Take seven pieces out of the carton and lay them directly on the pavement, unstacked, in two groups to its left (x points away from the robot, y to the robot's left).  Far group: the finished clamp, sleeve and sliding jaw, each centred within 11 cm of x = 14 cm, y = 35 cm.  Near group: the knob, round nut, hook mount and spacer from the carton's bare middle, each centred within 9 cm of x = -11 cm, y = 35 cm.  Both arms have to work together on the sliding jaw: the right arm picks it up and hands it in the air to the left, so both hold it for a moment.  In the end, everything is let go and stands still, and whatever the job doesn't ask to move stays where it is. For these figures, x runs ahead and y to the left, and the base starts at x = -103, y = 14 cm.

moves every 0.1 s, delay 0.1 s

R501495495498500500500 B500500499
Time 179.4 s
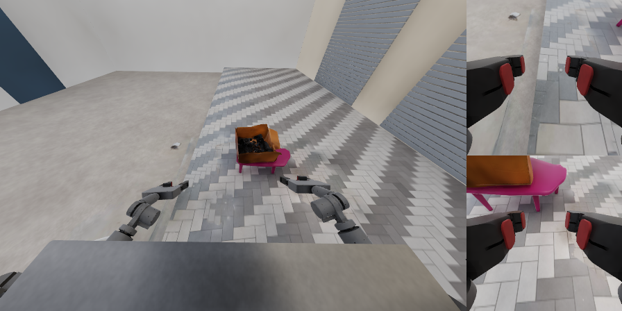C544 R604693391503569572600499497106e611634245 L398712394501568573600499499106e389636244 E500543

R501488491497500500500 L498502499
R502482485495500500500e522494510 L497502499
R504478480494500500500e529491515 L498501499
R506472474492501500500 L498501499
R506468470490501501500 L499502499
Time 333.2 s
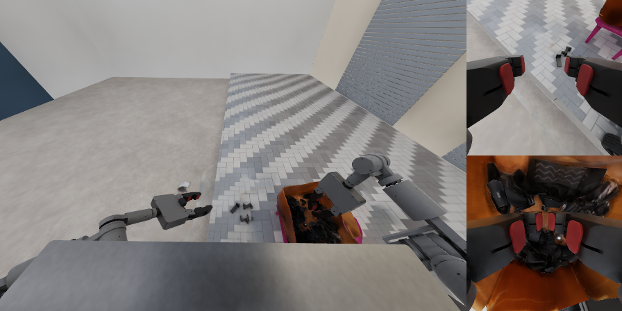C544 R630707331487599499523502403023e652610266 L457704345557566549566500425106e349623238 E500543

hold
R500500500500500500509
hold
hold
R500500500500500500515
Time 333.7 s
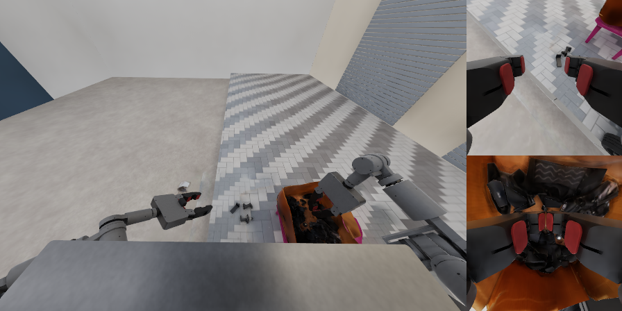C544 R630707331487599499523502403029e652610266 L457704345557566549566500425106e349623238 E500543

hold
hold
R500500500500500500519
hold
R500501499499500500510
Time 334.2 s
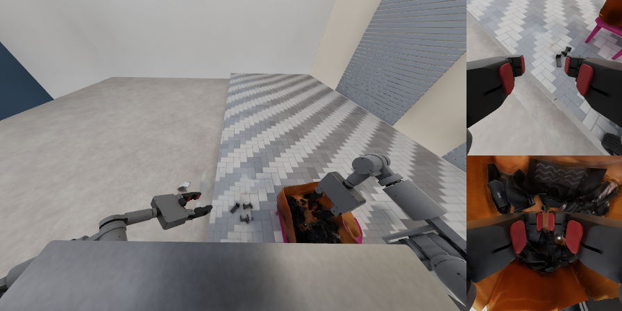C544 R630707331487599499523502403033e652610266 L457704345557566549566500425106e349623238 E500543

hold
hold
R500500501501500500515
hold
R500500499500500500505
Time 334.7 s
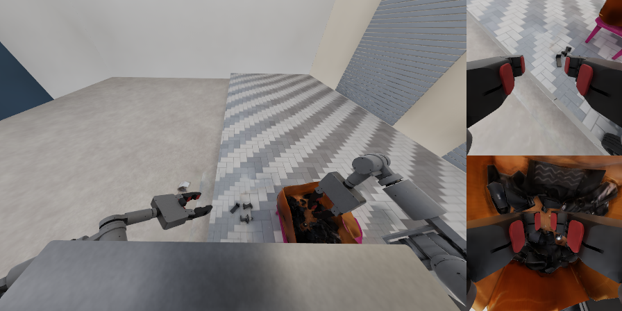C544 R630707331487599499523502403030e652610266 L457704345557566549566500425106e349623238 E500543

R500500500500500500517
hold
R501500500500500500515
hold
hold
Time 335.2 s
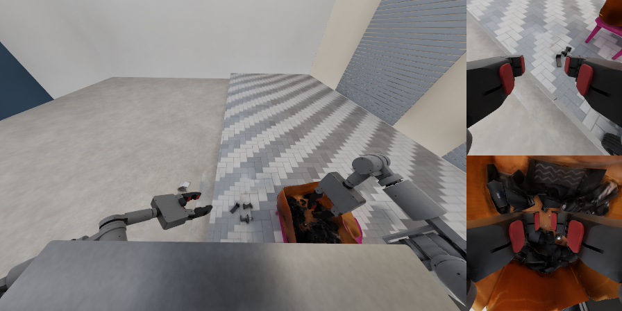C544 R630707331487599499523502403028e652610266 L457704345557566549566500425106e349623238 E500543

R500500500500500500520
hold
R500500499499500500507
R500500499500500500508
hold
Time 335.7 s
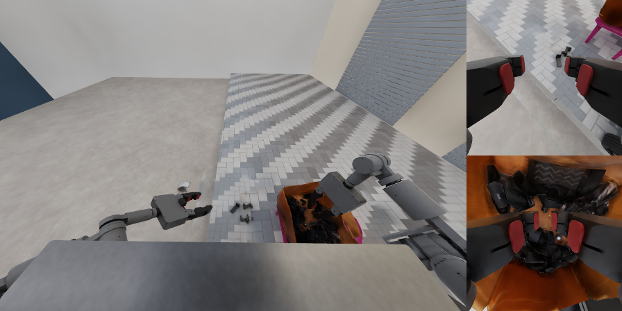C544 R630707331487599498522501403043e652610266 L457704345557566549566500425106e349623238 E500543

R500500500500500500516
hold
hold
R500500500500500500519
R500500500
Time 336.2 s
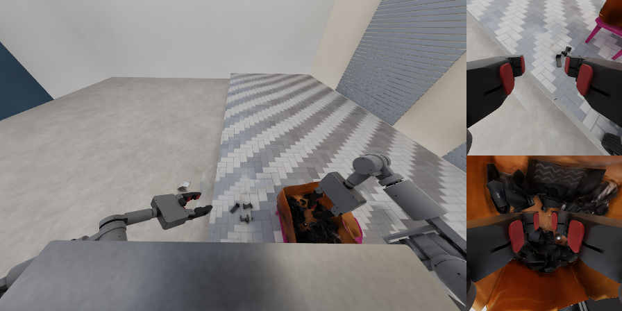C544 R630707331487599499523502403037e652610266 L457704345557566549566500425106e349623238 E500543

R500500500500500500507
R500501500500500500509
hold
R500500500500500500515
hold
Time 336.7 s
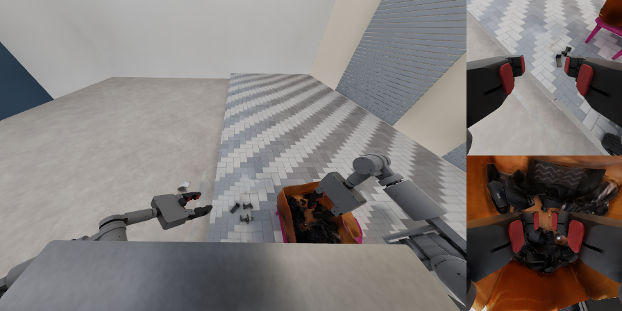C544 R630707331487599499523502403041e652610266 L457704345557566549566500425106e349623238 E500543

hold
R500500500500500500521
hold
R500500500500500500506
R500501500500500500509
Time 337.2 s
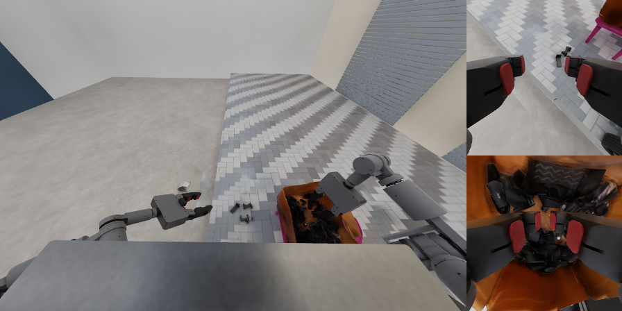C544 R630707331487599499523502403038e652610266 L457704345557566549566500425106e349623238 E500543

hold
R500500500500500500517
hold
hold
R500500500500500500520
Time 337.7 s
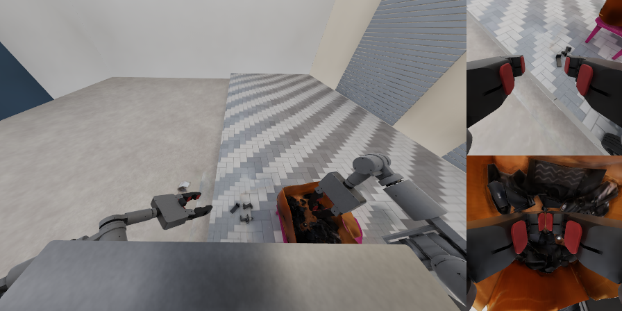C544 R630706331487599499523502403029e652610266 L457704345557566549566500425106e349623238 E500543

hold
R500500500500500500506
R500501499500500500510
R500500500
R500500500500500500517
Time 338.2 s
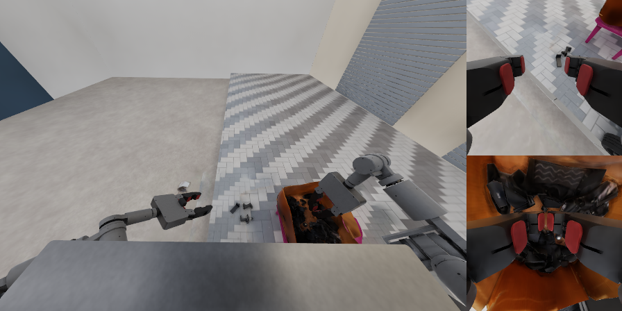C544 R630707331487599499523502403018e652610266 L457704345557566549566500425106e349623238 E500543

hold
hold
R500500500500500500519
hold
R500500500500500500508
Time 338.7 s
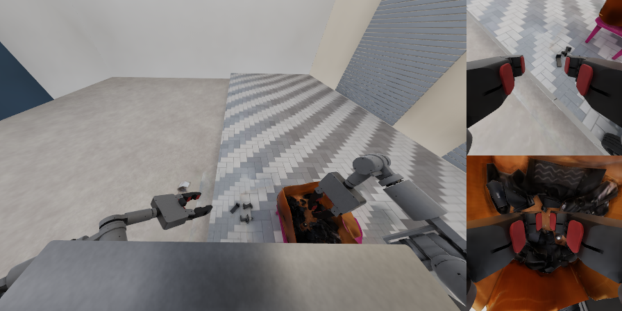C544 R630707331487599499523502403030e652610266 L457704345557566549566500425106e349623238 E500543

R500500500500500500511
hold
R500500500500500500518
hold
R500500500500500500505
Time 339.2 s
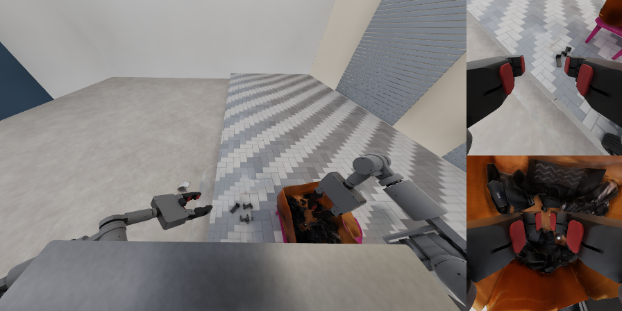C544 R630707331487599499523502403033e652610266 L457704345557566549566500425106e349623238 E500543

R500501500500500500510
hold
R500500500500500500517
hold
hold
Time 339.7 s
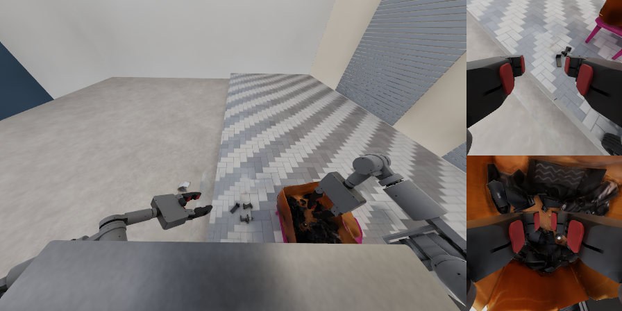C544 R630707331487599499523502403028e652610266 L457704345557566549566500425106e349623238 E500543

R500500500500500500519
hold
R500500500500500500507
R500500500500500500511
hold
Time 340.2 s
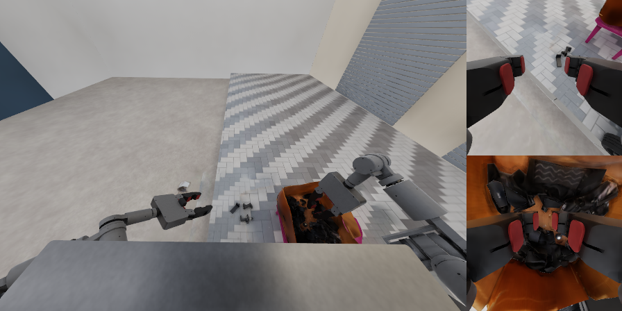C544 R630706331487599499523502403029e652610266 L457704345557566549566500425106e349623238 E500543

R500500500500500500519
hold
hold
R500500500500500500517
hold
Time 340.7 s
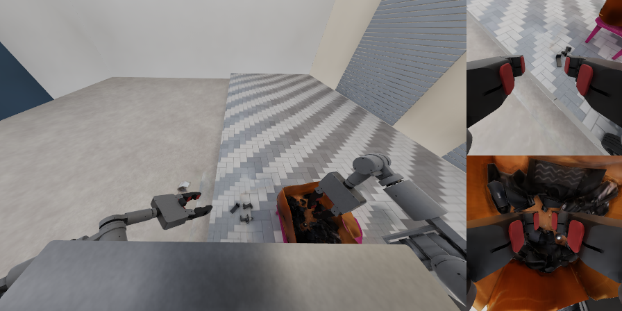C544 R630706331487599499523502403033e652610266 L457704345557566549566500425106e349623238 E500543

R500500500500500500512
hold
hold
R500501500500500500515
hold
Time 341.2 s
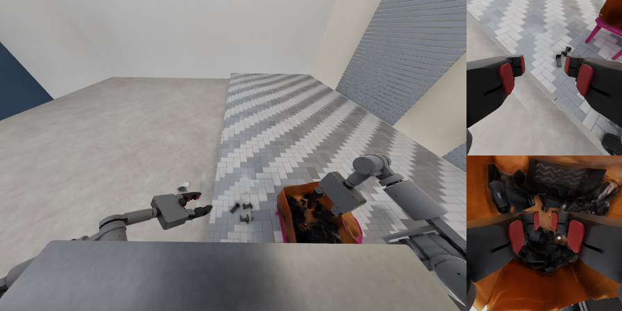C544 R630706331487599499523502403040e652610266 L457704345557566549566500425106e349623238 E500543

hold
R500500500500500500518
hold
R500500500500500500512
hold
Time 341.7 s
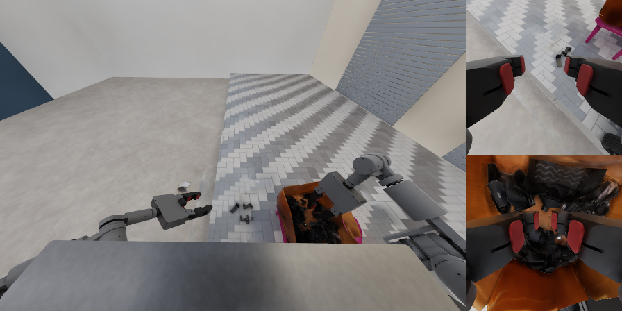C544 R630707331487599499523502403042e652610266 L457704345557566549566500425106e349623238 E500543

hold
R500500500500500500515
hold
R500500500499500500505
R500500500500500500517
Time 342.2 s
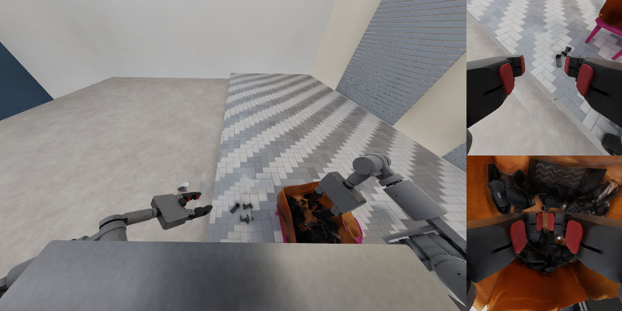C544 R630707331487599499523502403034e652610266 L457704345557566549566500425106e349623238 E500543

hold
R500500499500500500512
hold
hold
R500500501500500500518
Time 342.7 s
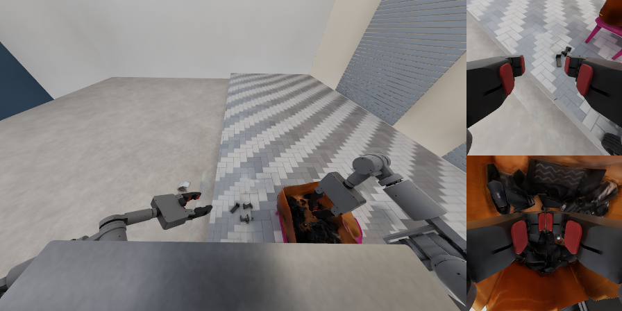C544 R630707331487599499523502403028e652610266 L457704345557566549566500425106e349623238 E500543

hold
R500500500500500500505
R500501499500500500517
hold
R500500500500500500511
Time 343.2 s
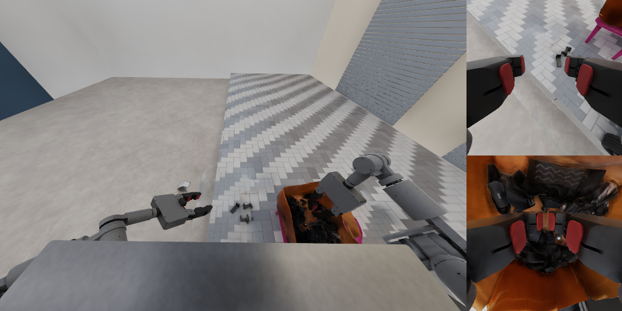C544 R630707331487599499523502403032e652610266 L457704345557566549566500425106e349623238 E500543

hold
hold
R500500500500500500521
R500500500500500500484
R500500500500500500484
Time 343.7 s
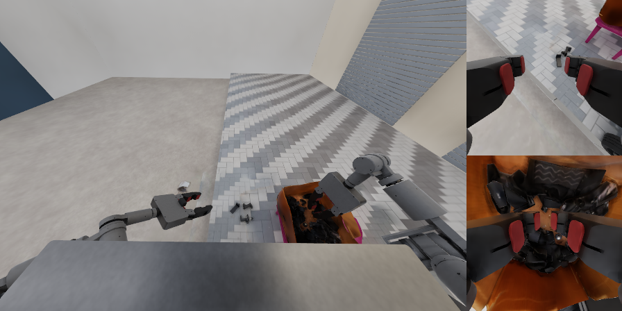C544 R630707331487599499523502403023e652610266 L457704345557566549566500425106e349623238 E500543

R500500501500500500496
R500500500500500500492
hold
hold
hold
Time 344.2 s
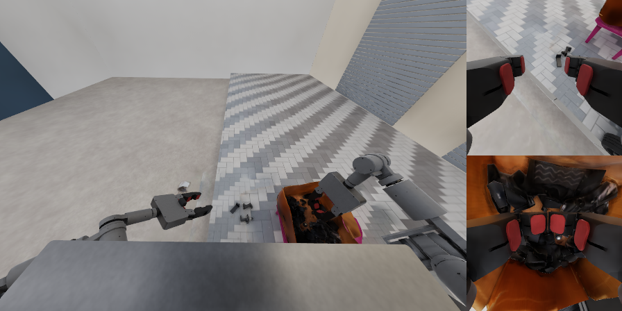C544 R630707331487599499523502403002e652610266 L457704345557566549566500425106e349623238 E500543

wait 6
R500500502500499498500
R499500503500497496500
R498500504501495495500
R498500505502494493500
R499502506501495493500
R499503506501495494500
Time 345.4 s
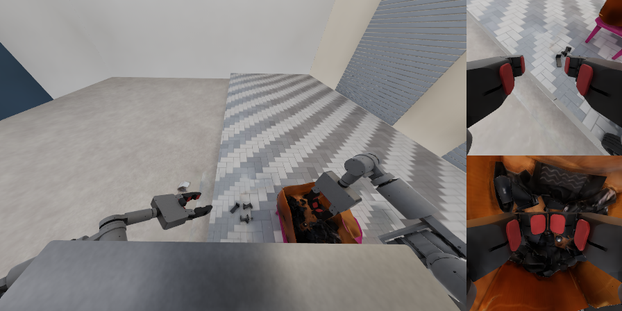C544 R629707333495600499530501405002e650610268 L457704345557566549566500425106e349623238 E500543

R499505504501498497500
R500507501
R500505500
hold
hold
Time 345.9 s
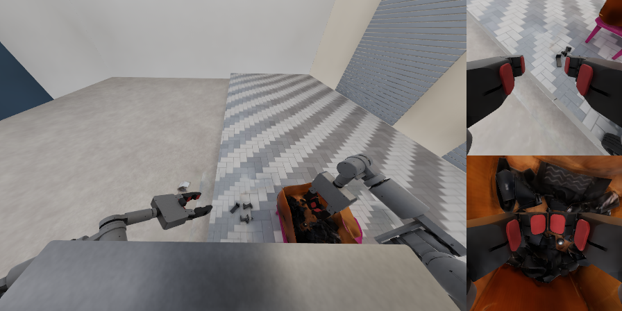C544 R629709334499600500533500405002e648611269 L457704345557566549566500425106e349623238 E500543

hold
R500502501
R501505501500499500500
R500508500
R500510500
R500510500
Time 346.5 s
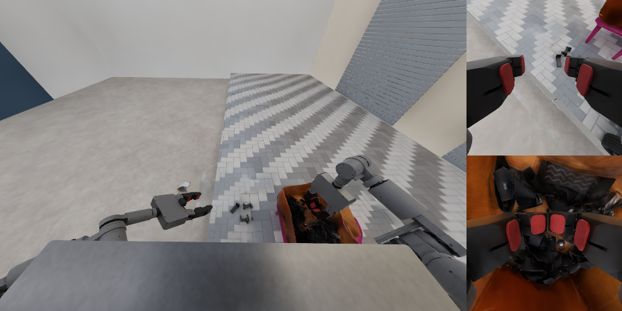C544 R629711334499600500533500406002e648612269 L457704345557566549566500425106e349623238 E500543

R500509500
R500507500
R500506500
R500505500
R500504500
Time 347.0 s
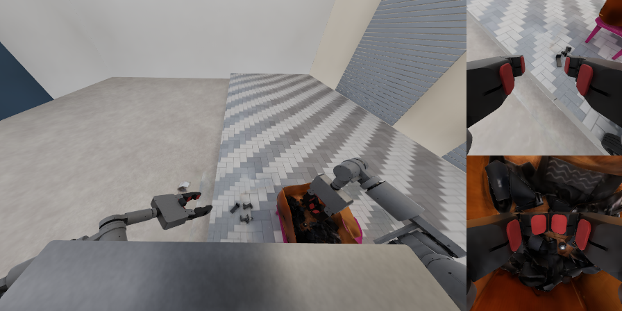C544 R629715335499600500534501406001e647612268 L457704345557566549566500425106e349623238 E500543

R501503499
R501503499
R500503499
R500502500
R501502500
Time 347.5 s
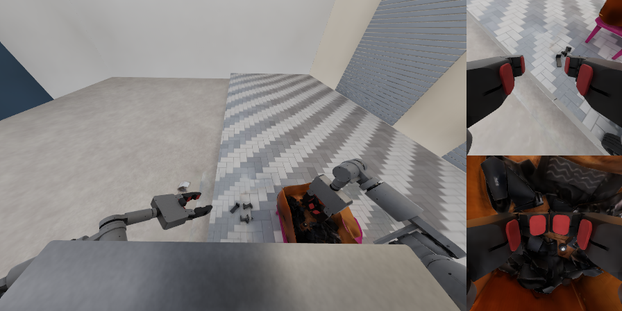C544 R629716335499600500534501406000e647613268 L457704345557566549566500425106e349623238 E500543

R500502499
R500502499
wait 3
R500501498499504500500
R499501497499508500500
R499501497500510500500
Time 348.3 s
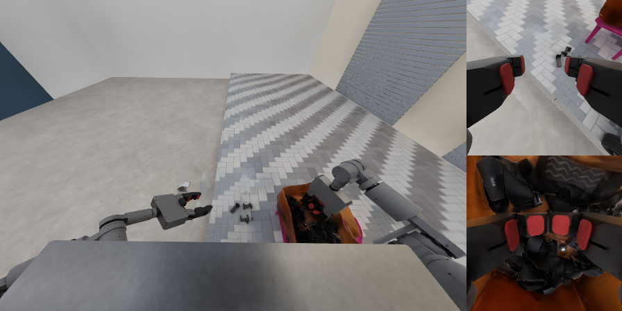C544 R629717334499600500531500405000e647613268 L457704345557566549566500425106e349623238 E500543

R499501496500509500500
R498501495500509500500
R498500496500509500500
R498500496500509500500
R498501495500508500500
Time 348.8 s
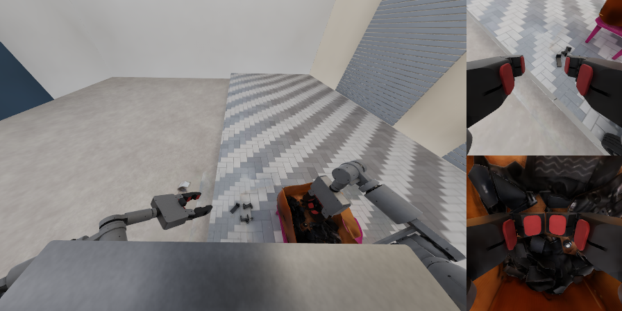C544 R628717333499600500515500401000e646615267 L457704345557566549566500425106e349623238 E500543

R498501496500508500500
R498500497500508500500
R498500497500508500500
R498500497500508500500
R498500498500505500500
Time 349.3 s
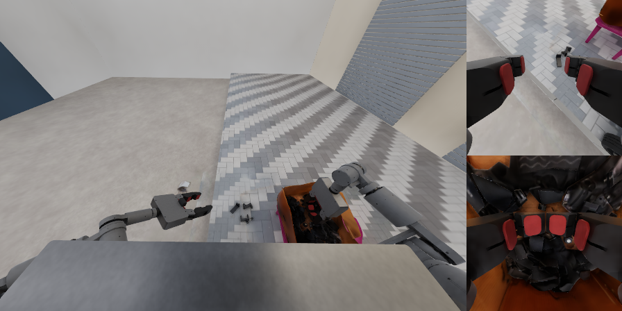C544 R627717331499600500500500400000e646616265 L457704345557566549566500425106e349623238 E500543

hold
hold
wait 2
R501497500
R500493500
R501489500499498501500
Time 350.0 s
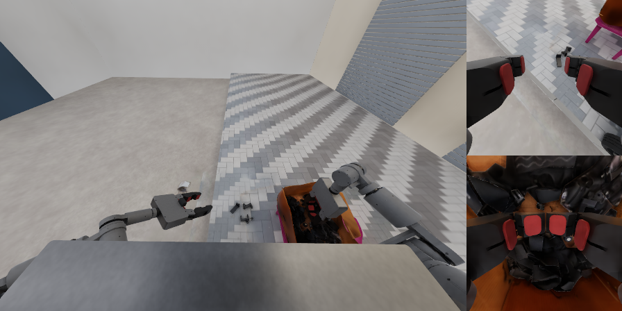C544 R626716330499600500498500400000e646616265 L457704345557566549566500425106e349623238 E500543

R501486501499496503500
R503486502499493506500
R505488502499491508500
R507493503500490508507
R507496503500489508507
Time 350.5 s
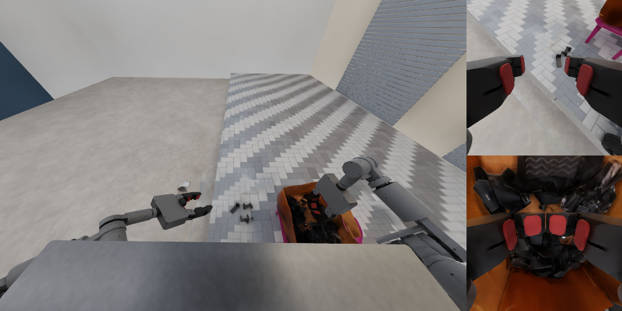C544 R628710331491600498509499400001e649612267 L457704345557566549566500425106e349623238 E500543

R506498502499492506505
R504499503499495505500
R501500502500498503505
R500499501501499501505
R500500501501499500505
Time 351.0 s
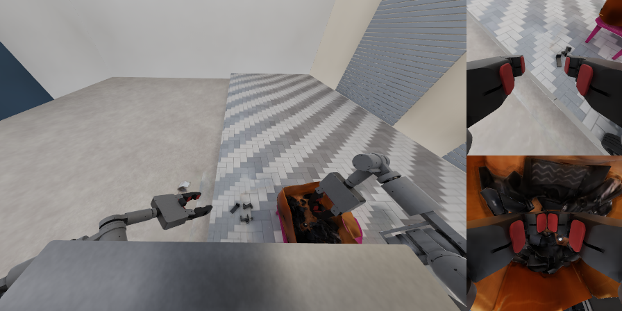C544 R631709331483598496519499402007e651609268 L457704345557566549566500425106e349623238 E500543

hold
hold
hold
R499500500500500500505
hold
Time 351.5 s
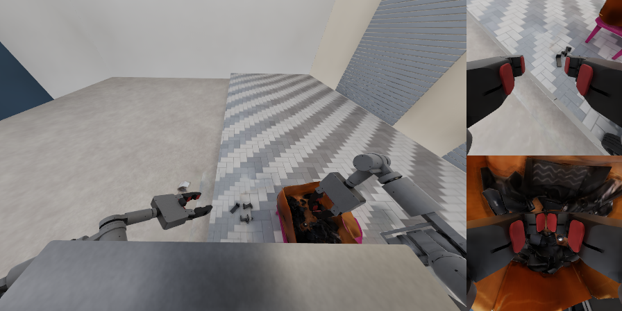C544 R631709332482598496519500402007e652609268 L457704345557566549566500425106e349623238 E500543

hold
hold
R500500501500500500505
R501500501500500500505
hold
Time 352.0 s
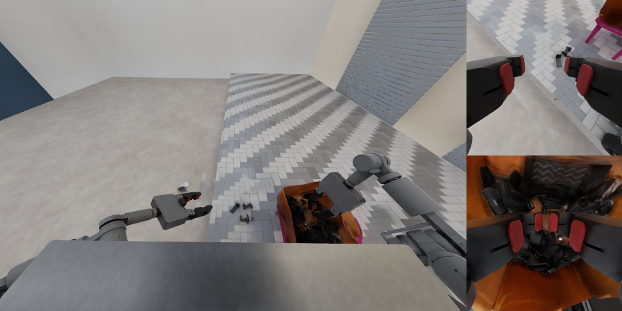C544 R630709332482598496519500402009e651609268 L457704345557566549566500425106e349623238 E500543

hold
hold
R500500500500500500505
R500500499500500500505
R500500500500500500505
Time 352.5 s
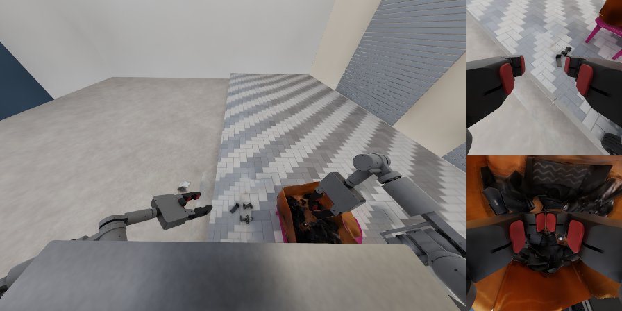C544 R630709332482598496519500402003e651609268 L457704345557566549566500425106e349623238 E500543

hold
hold
hold
hold
R500501500500500500505
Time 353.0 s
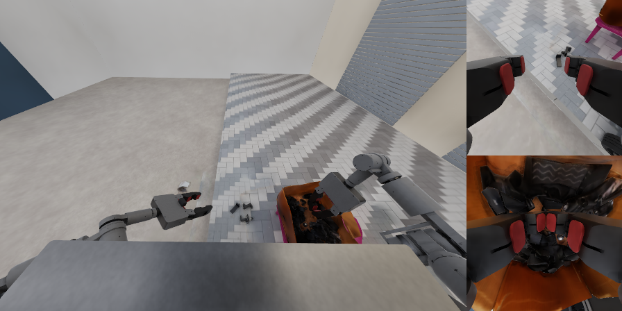C544 R630709332482598496519500402003e651609268 L457704345557566549566500425106e349623238 E500543

R500500500
hold
hold
R499501500500500500505
R499501499500500500505
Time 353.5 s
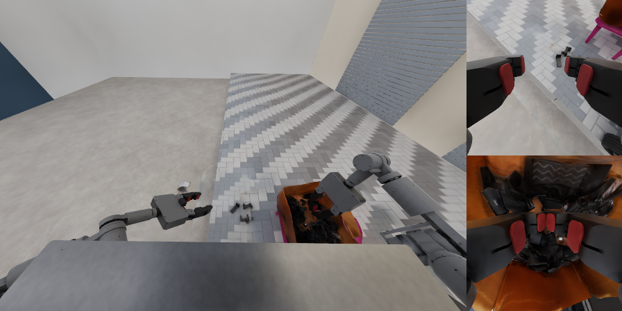C544 R630709332482598496519500402003e651609268 L457704345557566549566500425106e349623238 E500543

R500500499
hold
hold
hold
R500500500500500500505
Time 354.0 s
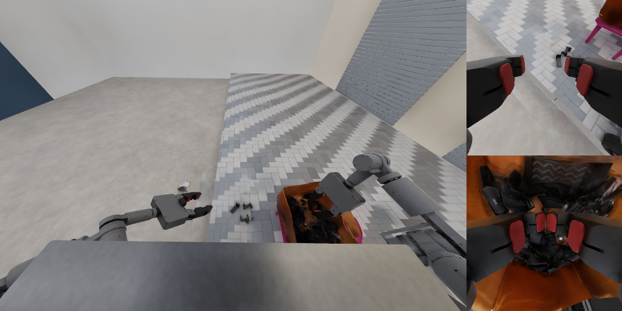C544 R630709332482598496519500402003e651609268 L457704345557566549566500425106e349623238 E500543

R500500500500500500505
hold
hold
hold
hold
